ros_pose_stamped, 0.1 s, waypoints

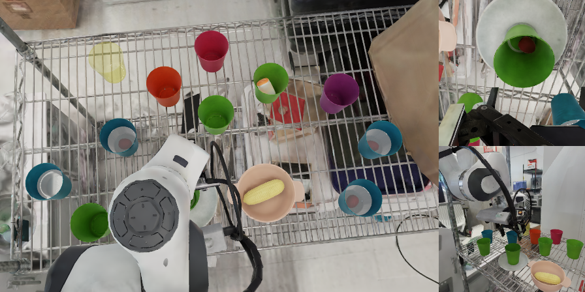R 658 79 123, 26 3 -97, -17 99 -1, 89. Camera 531 -2 855, 25 -2 -97, -8 -100 0
pose: {position: {x: 0.6577, y: 0.0788, z: 0.1233}, orientation: {x: -0.085, y: 0.988, z: 0.005, w: 0.129}}
gripper: {position: 0.0886}

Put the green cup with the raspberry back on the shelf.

pose: {position: {x: 0.6450, y: 0.0686, z: 0.1302}, orientation: {x: -0.065, y: 0.990, z: 0.011, w: 0.128}}
gripper: {position: 0.0882}
